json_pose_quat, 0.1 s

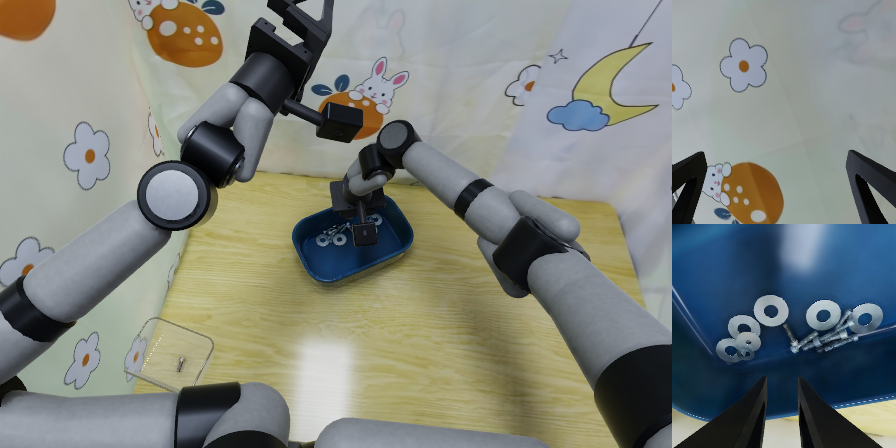R 506 79 88, 13 1 -99, -21 98 -2, 19. L 454 143 547, 92 -39 8, 23 34 -91, 89. Camera 9 79 830, 53 4 -84, 8 -100 0
{"right": {"position": [0.506, 0.079, 0.088], "rotation": [0.065, -0.106, 0.992, -0.001], "gripper": 0.019}, "left": {"position": [0.454, 0.143, 0.547], "rotation": [0.524, -0.250, 0.630, -0.516], "gripper": 0.089}}

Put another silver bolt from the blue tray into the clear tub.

{"right": {"position": [0.504, 0.084, 0.079], "rotation": [0.061, -0.107, 0.992, 0.006]}}
